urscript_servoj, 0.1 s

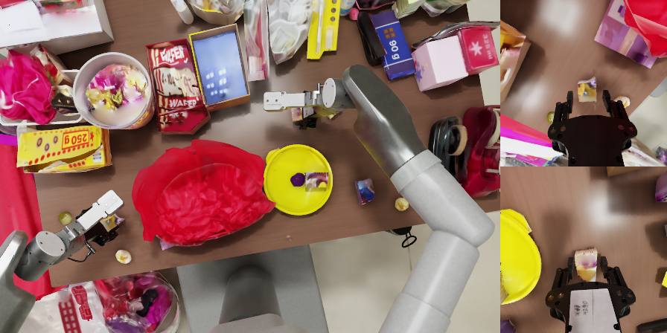R joints 74 42 -93 -65 22 27 61, 506 -236 33, 5 26 -97, 98 -19 0, 45. L joints -100 78 122 -115 -51 49 -31, 339 281 81, 14 -22 -97, -85 -52 -1, 50. Camera 358 -74 1175, 4 -1 -100, -20 -98 0
servoj([1.2912, 0.7270, -1.6197, -1.1423, 0.3840, 0.4643, 1.0589]) # right
rq_move(91) # right
servoj([-1.7461, 1.3620, 2.1365, -2.0144, -0.8840, 0.8504, -0.5336]) # left
rq_move(72) # left

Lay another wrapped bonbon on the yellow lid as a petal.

servoj([1.3102, 0.7164, -1.6726, -1.1323, 0.4169, 0.4502, 1.0364]) # right
rq_move(112) # right
rq_move(69) # left
